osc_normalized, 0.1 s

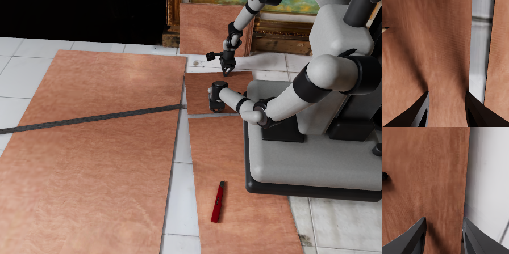R 282 -442 28, 8 16 -98, 16 -98 -14, 36. L 320 -197 23, -1 -16 -99, -11 98 -15, 35. Camera 362 754 1110, 5 -61 -79, -100 -8 0

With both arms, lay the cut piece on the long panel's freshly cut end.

[0.022, -0.006, -0.016, -0.001, 0.012, 0.015, 0.21, 0.011, -0.005, -0.017, -0.003, 0.011, 0.009, 0.24]
